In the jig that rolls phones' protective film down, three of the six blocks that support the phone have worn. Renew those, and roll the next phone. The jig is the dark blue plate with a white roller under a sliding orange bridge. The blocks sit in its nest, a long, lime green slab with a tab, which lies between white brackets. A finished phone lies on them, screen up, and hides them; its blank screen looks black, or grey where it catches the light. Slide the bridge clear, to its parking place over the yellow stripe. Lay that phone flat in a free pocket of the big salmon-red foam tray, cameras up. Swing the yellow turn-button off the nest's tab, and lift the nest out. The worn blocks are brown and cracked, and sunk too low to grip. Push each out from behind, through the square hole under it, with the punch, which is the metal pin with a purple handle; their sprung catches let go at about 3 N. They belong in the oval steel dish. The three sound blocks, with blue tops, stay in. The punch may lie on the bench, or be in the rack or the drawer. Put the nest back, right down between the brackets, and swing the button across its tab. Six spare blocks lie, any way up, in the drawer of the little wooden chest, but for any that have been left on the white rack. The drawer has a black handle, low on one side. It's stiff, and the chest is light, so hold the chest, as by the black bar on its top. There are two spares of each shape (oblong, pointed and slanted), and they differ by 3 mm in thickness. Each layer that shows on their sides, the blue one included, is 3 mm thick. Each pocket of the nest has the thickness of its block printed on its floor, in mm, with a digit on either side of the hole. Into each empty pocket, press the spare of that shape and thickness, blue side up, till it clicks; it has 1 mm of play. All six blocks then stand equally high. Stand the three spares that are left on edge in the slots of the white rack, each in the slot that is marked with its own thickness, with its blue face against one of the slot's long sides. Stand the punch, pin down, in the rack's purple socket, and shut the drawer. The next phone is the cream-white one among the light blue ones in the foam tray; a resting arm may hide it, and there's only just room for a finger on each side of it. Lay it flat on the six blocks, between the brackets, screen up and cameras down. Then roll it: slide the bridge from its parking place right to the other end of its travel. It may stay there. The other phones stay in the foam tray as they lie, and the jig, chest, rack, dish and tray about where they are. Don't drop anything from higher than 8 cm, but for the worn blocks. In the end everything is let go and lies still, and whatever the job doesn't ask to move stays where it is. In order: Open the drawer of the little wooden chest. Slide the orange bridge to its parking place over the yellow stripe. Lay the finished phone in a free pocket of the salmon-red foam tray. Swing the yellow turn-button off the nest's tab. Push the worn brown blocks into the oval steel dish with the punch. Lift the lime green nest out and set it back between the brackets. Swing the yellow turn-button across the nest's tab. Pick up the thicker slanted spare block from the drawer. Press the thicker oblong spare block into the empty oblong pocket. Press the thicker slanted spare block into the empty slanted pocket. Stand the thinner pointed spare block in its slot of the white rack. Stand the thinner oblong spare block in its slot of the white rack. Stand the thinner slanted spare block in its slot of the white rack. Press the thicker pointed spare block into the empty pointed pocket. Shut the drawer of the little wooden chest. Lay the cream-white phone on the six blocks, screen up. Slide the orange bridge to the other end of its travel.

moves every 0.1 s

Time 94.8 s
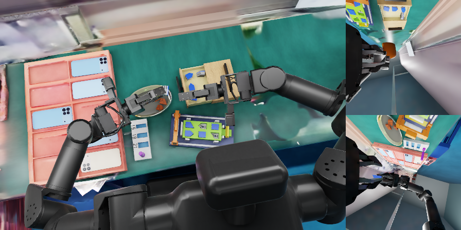C576 R510723323402512486492404472036e636694297 L497719327588492546500401484025e423706226

R493481511486501512500
R495489507491500508500e491510500
R498494504496501504500e495507499
R499498501
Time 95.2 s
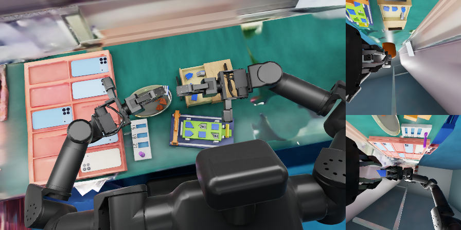C576 R508719326401501486501401484036e633697298 L497719327588492546500401484025e423706226

hold
hold
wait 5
R494500498
R488499496500499499500
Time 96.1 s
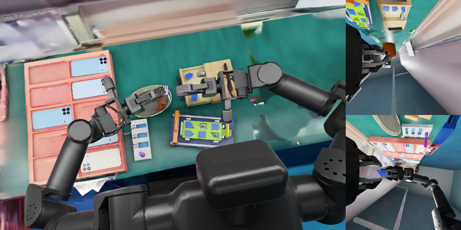C576 R507719326401502487500401484036e633698298 L497719327588492546500401484025e423706226

R484499494
R483499495
R484500497
R486499498
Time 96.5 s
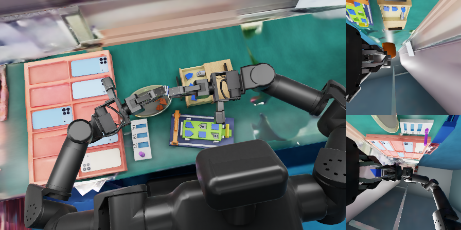C576 R501719324401502486500401484036e629699299 L497719327588492546500401484025e423706226

R492499499
R497499500
R498500500501500500476
R498500500501500500476
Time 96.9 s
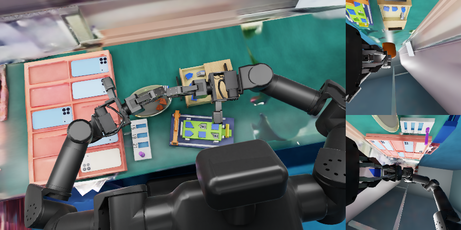C576 R500719324401502486500401483027e628700299 L497719327588493546500401484025e423706226

R499499499500500500483
R499500499500500500489
R499500499500500500489
R499500498500500500489
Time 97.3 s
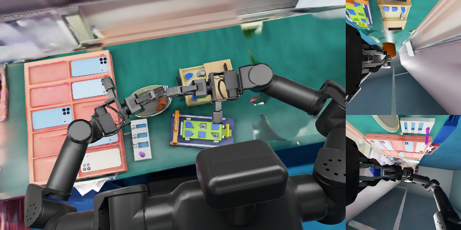C576 R500719324401502487500401483024e628700299 L497719327588493546500401484025e423706226

hold
hold
hold
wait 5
L501501499500500500514
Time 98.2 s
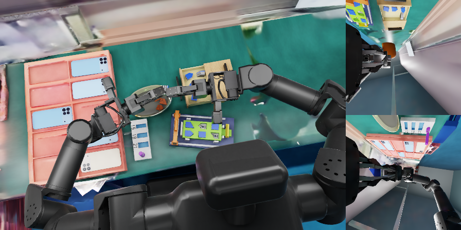C576 R500719324401502487500401483024e628700299 L497719327588492546500401484026e423706226

L501501499500500500513
L500500500500500500510
L500500500
hold
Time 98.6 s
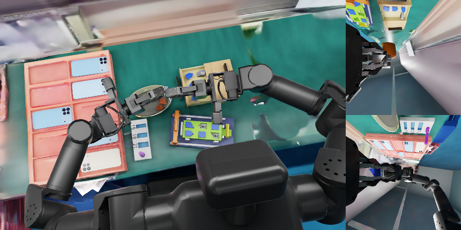C576 R500719324401502486500401483024e628699299 L498719326588492546500401484037e423706226

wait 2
R509499502 L490501495
R519499503 L480502490
R529506501505499494490 L479503491
R533512497511499488490 L483504492
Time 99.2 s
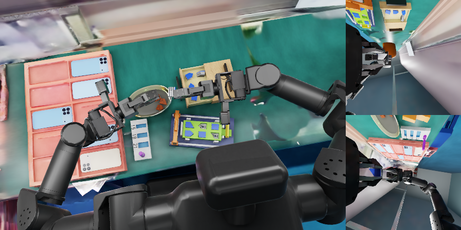C576 R508721323401509486494403478024e634696298 L491719323588492546499401483037e421702223

R535517493518497481490 L491502495
R534521489522494476490 L496502499
R532522487522492475490
R530523486521490475490
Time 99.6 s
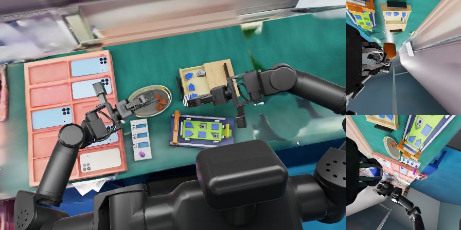C576 R522732318413547486466421449025e642687297 L490719322588492546500401484037e420701222

R528523485520488474490
R527523486520486474490
R525524486518484475490
R523525485516483475490e480497518
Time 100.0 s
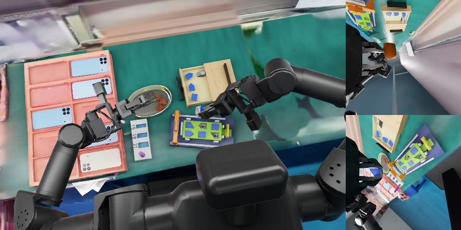C576 R534744312441580488455456422025e639682302 L490719322588492546500401484037e420701222

R523526485514481474490e472500521
R522526484513480474490
R522528485511480473490
R523530485508479473490
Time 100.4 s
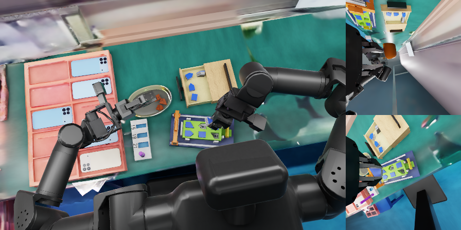C576 R544756306480598493469487406025e624682310 L490719322588492546500401484037e420701222

R523533486505479473490
R523534487504480473490
R517533491503485479490e451495513
R512531494501490486490e463498507
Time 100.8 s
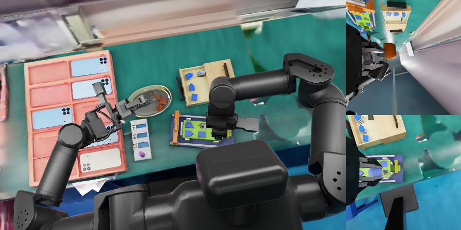C576 R552770300513599498492499400025e604682317 L490719322588492546500401484037e420701222

R508524500501495493490
R503520501
R502512499
R501503498e498497501
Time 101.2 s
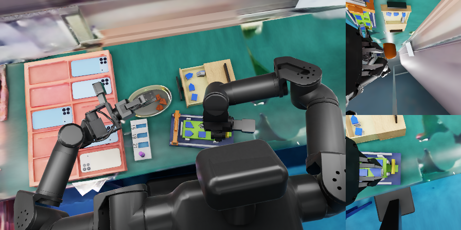C576 R553777300517598498494499400025e600684316 L490719322588492546500401484037e420701222

Re498493502
R500499503
hold
hold
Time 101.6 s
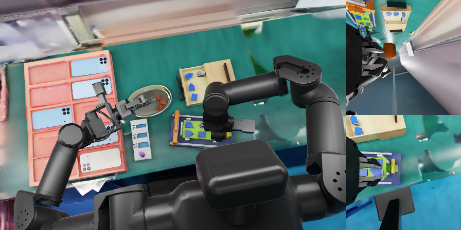C576 R553777300517598499495499400025e599683317 L490719322588492546500401484037e420701222

hold
R499502501
R499504501
R499505500
R500505498e495494502
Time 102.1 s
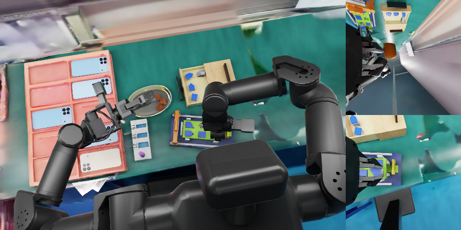C576 R552778301517599499494499400025e599683317 L490719322588492546500401484037e420701222

R500505498e494492503
R501504501
R501505500
R501505500
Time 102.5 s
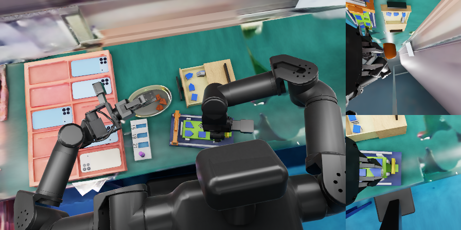C576 R553780301517598499495499400025e597682317 L490719322588492546500401484037e420701222

R501505500
R501506500e496497501
R501507500e495497501
R501504501
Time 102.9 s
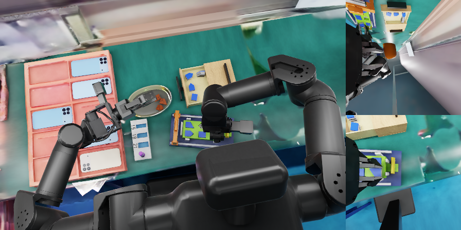C576 R553782300517599499495499400025e596681317 L490719322588492546500401484037e420701222

R501504501
R501506501
R501505500
R501502500
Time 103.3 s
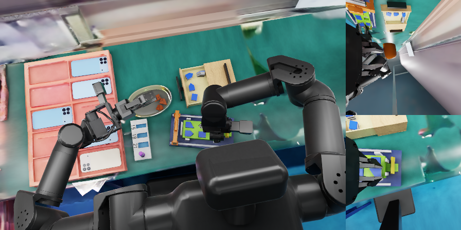C576 R553783300517598498495499400025e596682317 L490719322588492546500401484037e420701222

R501502501
R501502501
R501502501
R501502501
R501502501
R500500500
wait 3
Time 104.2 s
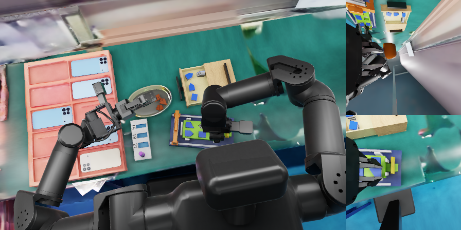C576 R553783300517598499495499400025e596682317 L490719322588492546500401484037e420701222

R500500500500500500514
R500500500500500500505
hold
hold
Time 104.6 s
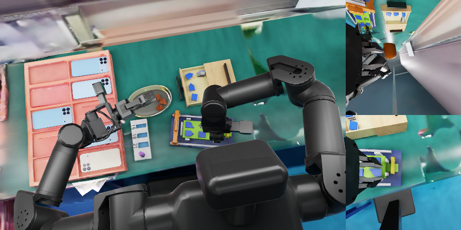C576 R553783301517598499495500400030e596682317 L490719322588492546500401484037e420701222

hold
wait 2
R500494500
R500489500
R502489502500500500494
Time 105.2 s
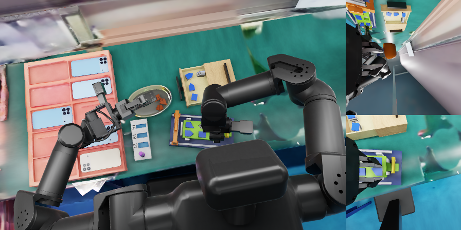C576 R552780300517598498495499400029e596680318 L490719322588492546500401484037e420701222

R504492503500500500494
R503498503500500500483
R501503502500500500486
R501506501500500500489
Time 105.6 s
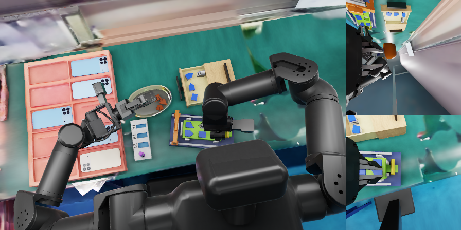C576 R553780301517599498495499400012e597680318 L490719322588492546500401484037e420701222

R502508498
R502508498e497501500
R502509498e497501500
R503506499
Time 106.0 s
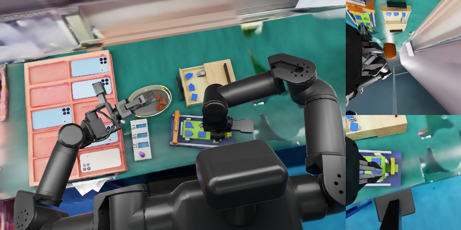C576 R553782301517599498495499400009e596680318 L490719322588492546500401484037e420701222

R503504498
R503503498
R503503498
R503504498
R503504498
R503503498
R503503498
R502494499
R501484499
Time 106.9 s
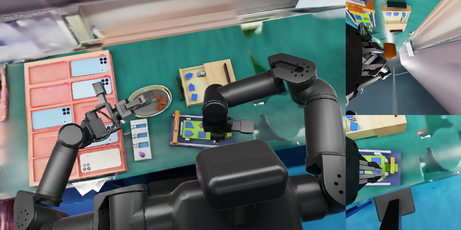C576 R553780300517598498495498400009e596679318 L490719322588492546500401484037e420701222

R498478508502503501505
R494478516504506502505
R487484531508516504510
R480490544511524507508
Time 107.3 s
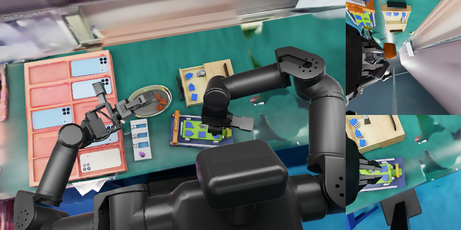C576 R548773308513599503478506403017e599674319 L490719322588492546500401484037e420701222

R480497553512528509510
R479501554512529510507
R480506552511530512509
R479510550509530513506e512521493
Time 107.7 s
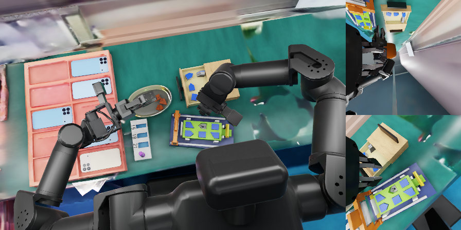C576 R538773331500598517438514422027e603676318 L490719322588492546500401484037e420701222

R481513550508529513508
R479515549507529514506
R484515541505525513500
R486515533503520511500
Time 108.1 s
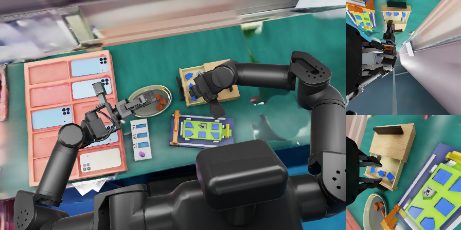C576 R530778350490595529412505453034e604684316 L490719322588492546500401484037e420701222

R490512521502513508500
R494509514502508505500
R498505506500504502500
R499502500
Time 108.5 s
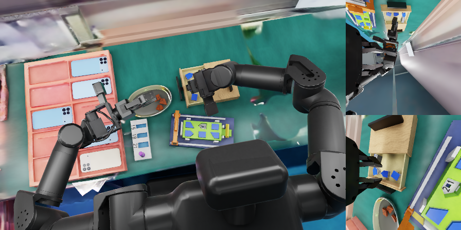C576 R527781356487594532407500463034e603688315 L490719322588492546500401484037e420701222

hold
hold
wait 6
R499503498500505500500
R498506496500510500500
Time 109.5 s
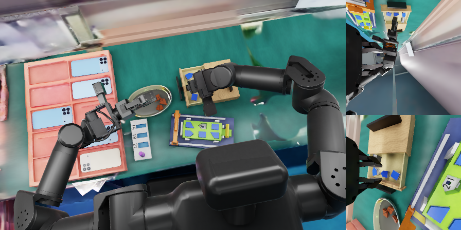C576 R527782355489594532405500468034e603689314 L490719322588492546500401484037e420701222

R496511495500508500500
R497514496500506500500
R500516499500503500500
R501517500
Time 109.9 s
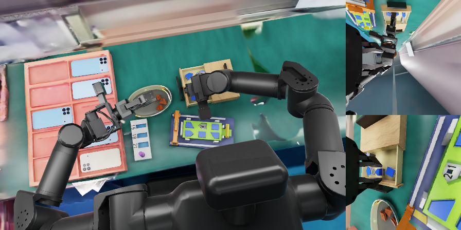C576 R526787354491594533403500474034e600693313 L490719322588492546500401484037e420701222

R502515501
R501513500
R501507501
R501503501
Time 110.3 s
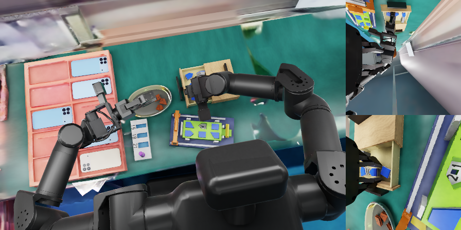C576 R526791354491594533403500474034e599695312 L490719322588492546500401484037e420701222

R500501501500500500479
R500501501500500500479
R500500500500500500485
R501500500500500500488
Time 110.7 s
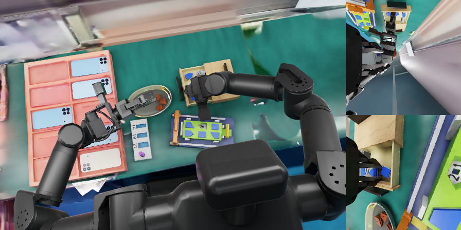C576 R526791354491594533403500474025e599695312 L490719322588492546500401484037e420701222

R501500500500500500488
R501500501501501500488
hold
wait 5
R500489500 L497502503501503509500
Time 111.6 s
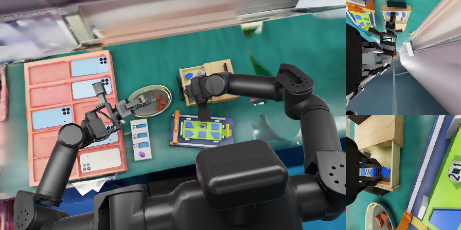C576 R527791354492594533403500475025e599694312 L490720322589495545502401484037e420700224

R500477500 L493504507503505517500
R497466502500499501490 L488503513506510525500
R495463502501497502490 L486506514507514530500
R482458496507488506490 L483501519508516530495
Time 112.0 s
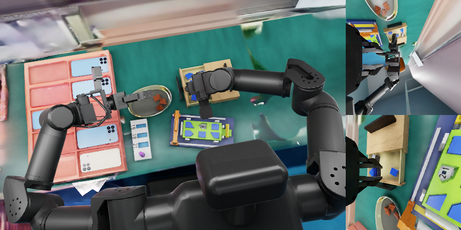C576 R525778353488593535404499470025e604690314 L485724326591527530535410474036e417695236

R471455488513481510490 L485502519508517530495
R462455481517476512490 L487500520508519528495
R460458479519474513490 L488499518507522526500
R459461477521474512490 L491498515505518520500
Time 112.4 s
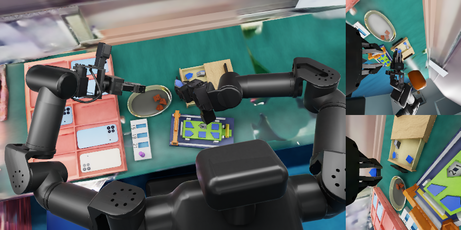C576 R510761346458577548421496438025e611686314 L478726332579561510558433454031e419689255

R460462477524476511490 L495498511503514515500
R460463475525478510490e500505498 L498501505501508509500e499478516
R460464475526479510490e496506499 L502500502500504503500e497483506
R463469476523482509490 L497501500
